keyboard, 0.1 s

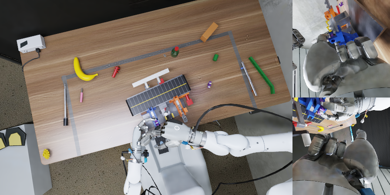R 32 889 -94, -65 72 -25, 59 26 -77, 53, tips -68 -134 231, -66 -198 231, -28 -145 132, -7 -147 129, 13 -153 122. L 51 998 -26, 89 -1 45, -42 34 84, 27, tips -66 150 217, -68 189 220, -33 152 123, -12 154 120, 8 159 113. Camera 1133, 0 99 11, 100 0 0

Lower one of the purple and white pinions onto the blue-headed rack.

R> z2 L> f1 z21 thumb -2 -5 1 index -2 5 1
